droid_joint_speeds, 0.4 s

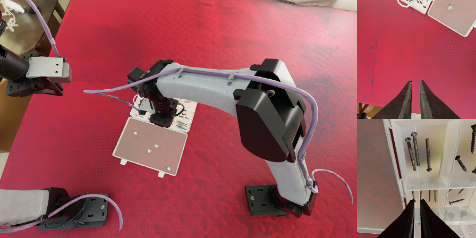R joints 52 135 106 -64 0 -15, 271 33 31, -3 -4 -100, 92 -39 -1, 7. L joints 10 95 86 -78 13 92, 306 327 199, 9 -20 -97, -99 -13 -6, 10. Camera 50 12 562, 40 -4 -92, -5 -100 2

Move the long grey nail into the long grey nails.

[0.00, 0.01, -0.01, 0.02, 0.00, 0.00, 0.92, 0.00, 0.00, 0.00, 0.00, 0.00, 0.00, 0.90]
